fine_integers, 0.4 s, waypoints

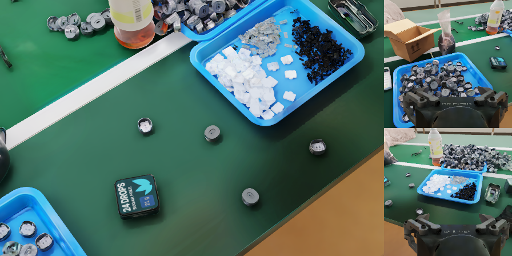R 296 -451 153, 74 34 -58, 38 -92 -5, 102. L 295 324 161, 77 -25 -59, -31 -95 0, 102. Camera 36 217 954, 43 -30 -85, -57 -82 0
29598,-45089,15263,-25623,-4751,-13035,10180,29493,32430,16108,26483,-4272,13402,10180

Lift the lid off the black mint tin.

30136,-41201,14375,-26285,-4853,-12191,5102,31439,28756,15220,27079,-4485,12338,8668
